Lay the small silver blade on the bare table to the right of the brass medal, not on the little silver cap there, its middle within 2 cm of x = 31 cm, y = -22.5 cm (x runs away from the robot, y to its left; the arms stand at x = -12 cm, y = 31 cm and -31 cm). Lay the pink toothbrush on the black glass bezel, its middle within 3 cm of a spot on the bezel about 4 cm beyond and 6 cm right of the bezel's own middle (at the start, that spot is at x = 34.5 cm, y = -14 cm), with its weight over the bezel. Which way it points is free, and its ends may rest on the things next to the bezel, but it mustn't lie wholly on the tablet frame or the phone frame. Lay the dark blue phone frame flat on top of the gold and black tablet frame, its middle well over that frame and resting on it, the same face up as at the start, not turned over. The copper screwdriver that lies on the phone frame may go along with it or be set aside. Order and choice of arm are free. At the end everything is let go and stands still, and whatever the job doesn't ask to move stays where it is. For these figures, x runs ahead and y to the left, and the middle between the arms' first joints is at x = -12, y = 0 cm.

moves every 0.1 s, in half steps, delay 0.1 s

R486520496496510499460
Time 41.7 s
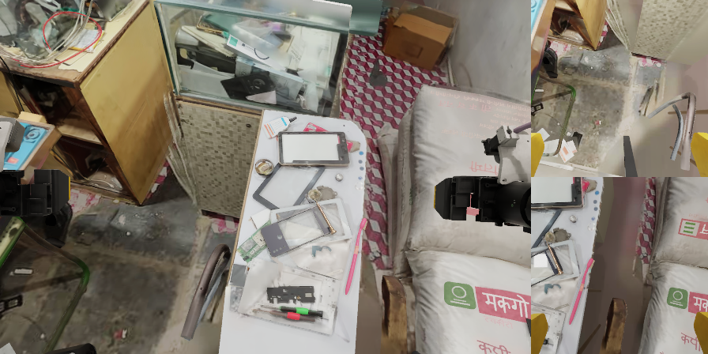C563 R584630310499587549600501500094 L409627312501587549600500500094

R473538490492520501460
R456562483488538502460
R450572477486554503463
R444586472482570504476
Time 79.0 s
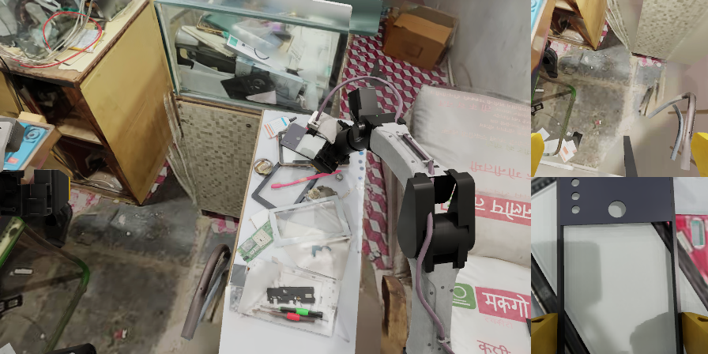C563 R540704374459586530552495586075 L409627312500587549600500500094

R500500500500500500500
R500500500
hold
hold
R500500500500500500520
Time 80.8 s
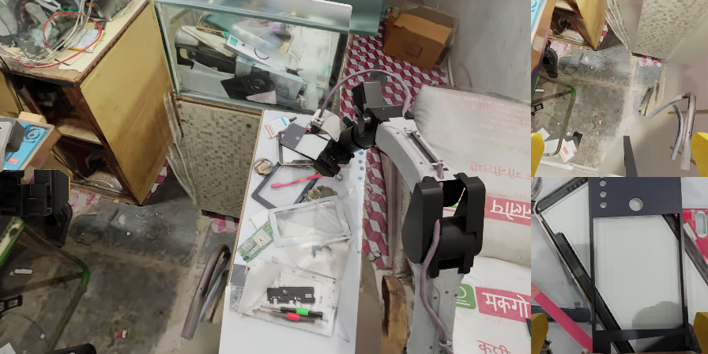C563 R541692367460588526552499585093 L409627312500587549600500500094

R514388441513498502500
R511414446509498501500
R506440466507496502500
R502456482507496502500
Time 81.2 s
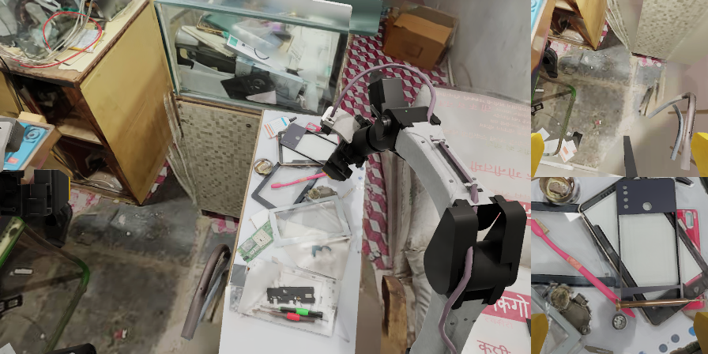C563 R544681359460587528553497585093 L409627312500587549600500500094

R499462492507496502500
R497464492507496502500
R496462493509496501500
R496462495509496501500
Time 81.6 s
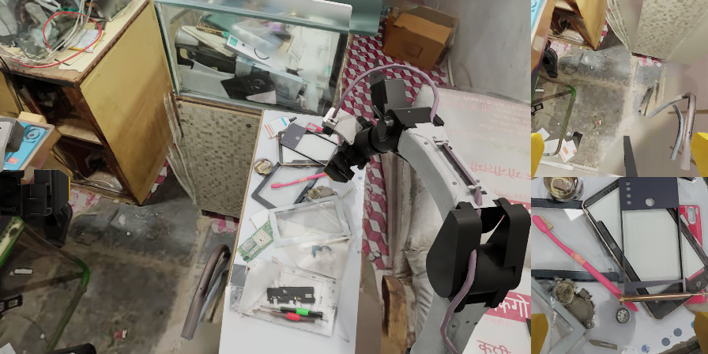C563 R544681358460587528553497585093 L409627312500587549600500500094

R496462495509496501500
R497460497509496501500
R497460497509496501500
R497460497509496501500
R497460497509496501500
R495460497509496501500
R496462499511496503500
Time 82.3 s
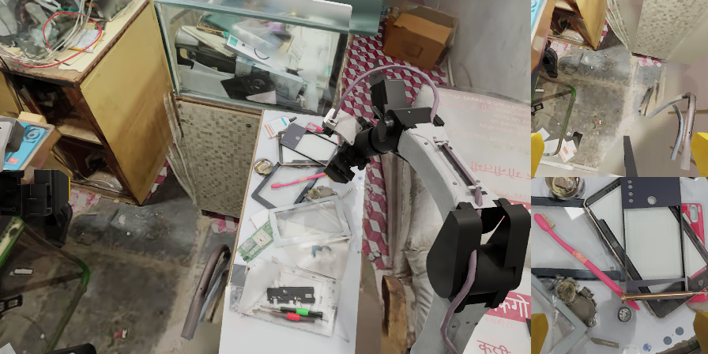C563 R544681358460588527553498585093 L409627312500587549600500500094

R496464499509496501500
R496466499509496501500
R496468499509496501500
R496468499509496501500
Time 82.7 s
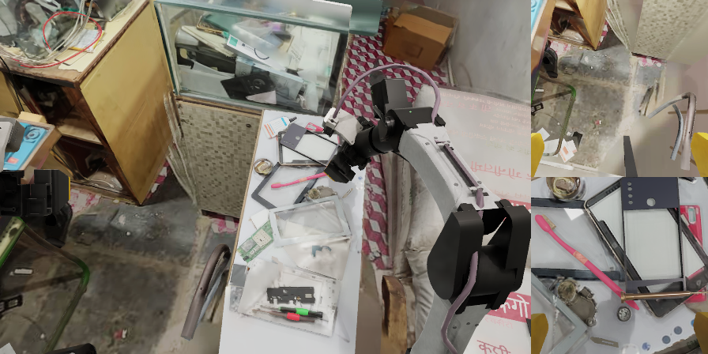C563 R544680358460587528553497585093 L409627312500587549600500500094

R496468499509496501500
R496468499509496501500
R496468499509496501500
R496474499507498502500
R496484499
R496496499
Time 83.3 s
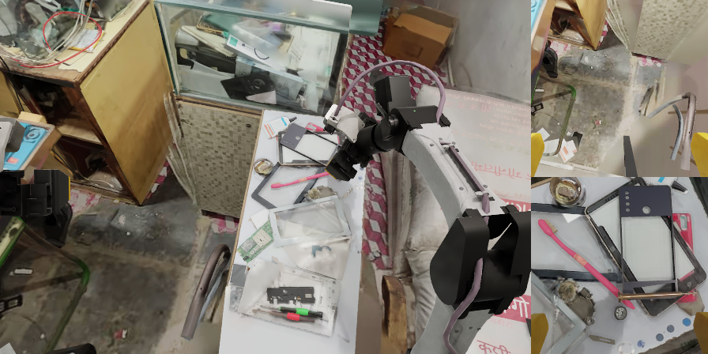C563 R544676358460586531552494585093 L409627312500587549600500500094

R496502499
R496502499
R496502499
R496502499
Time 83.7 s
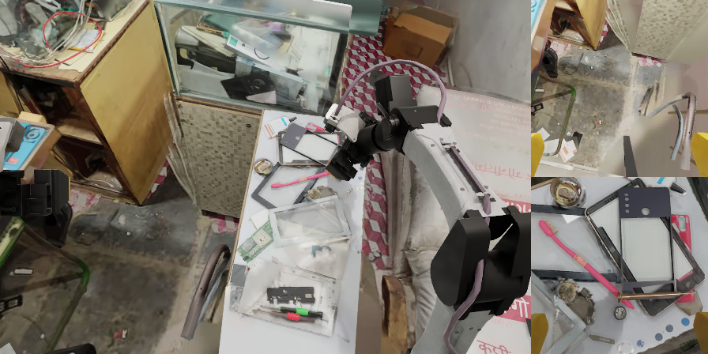C563 R544676358460586531552494585093 L409627312500587549600500500094

R496502499
R496502499
R496502499
hold
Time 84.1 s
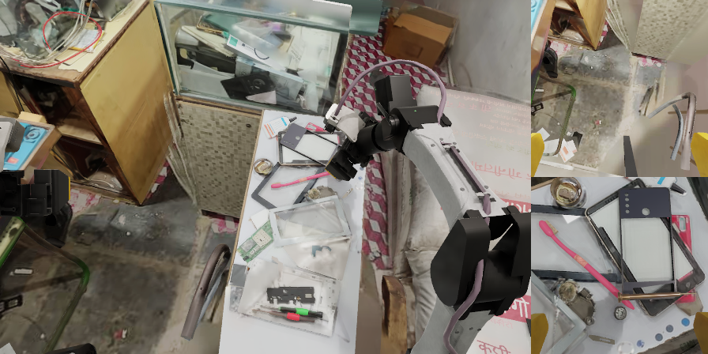C563 R544676358460586531552494585093 L409627312500587549600500500094

hold
hold
hold
hold
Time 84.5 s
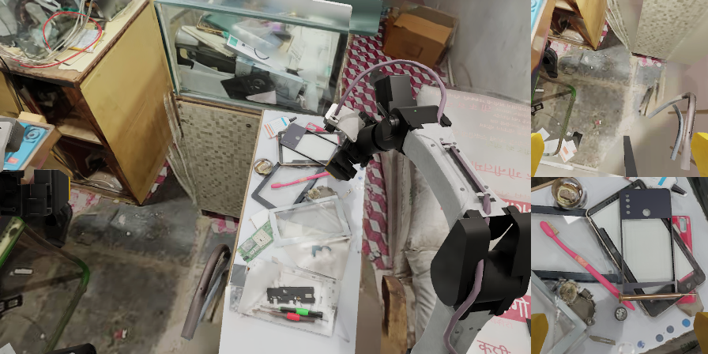C563 R544676358459586531552494585093 L409627312500587549600500500094

done
